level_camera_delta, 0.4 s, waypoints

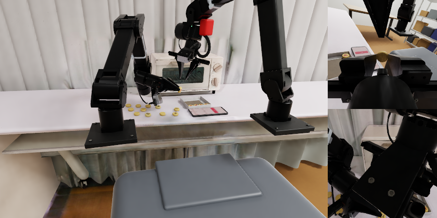R 81 191 771, -24 96 -15, 91 17 -39, 22. L 60 241 763, 90 17 -39, -35 -24 -91, 24. Camera 352, 0 40 92, 100 0 0

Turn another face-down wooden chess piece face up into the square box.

R507496502498530518502 L496493504481492510490
